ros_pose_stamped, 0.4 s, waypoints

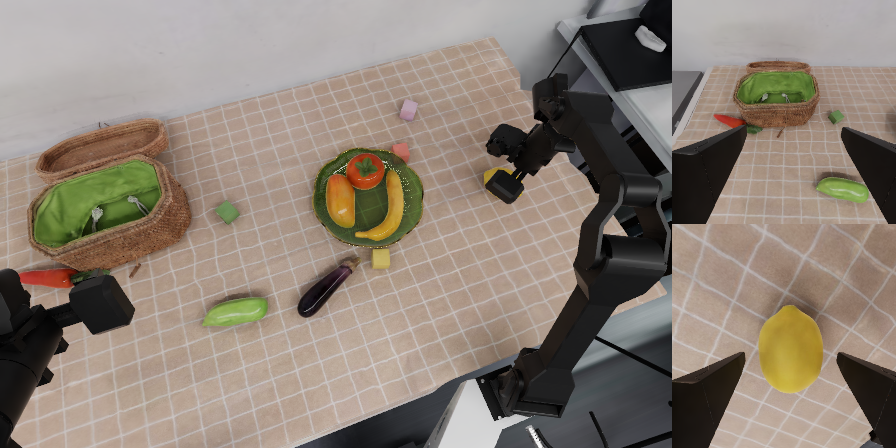R 390 -486 55, 6 -1 -100, 48 -88 4, 86. L 353 294 302, 78 0 -62, -1 -100 -1, 86. Camera 146 2 756, 36 -13 -93, -33 -94 0
right_pose: {position: {x: 0.3899, y: -0.4857, z: 0.0554}, orientation: {x: 0.968, y: 0.248, z: 0.029, w: 0.011}}
right_gripper: {position: 0.0856}
left_pose: {position: {x: 0.3529, y: 0.2942, z: 0.3018}, orientation: {x: -0.900, y: 0.006, z: -0.435, w: 0.000}}
left_gripper: {position: 0.0859}

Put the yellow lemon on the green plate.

right_pose: {position: {x: 0.3909, y: -0.4856, z: 0.0313}, orientation: {x: 0.967, y: 0.252, z: 0.029, w: 0.011}}
right_gripper: {position: 0.0445}
left_pose: {position: {x: 0.3530, y: 0.2941, z: 0.3020}, orientation: {x: -0.900, y: 0.006, z: -0.435, w: 0.000}}
left_gripper: {position: 0.0860}
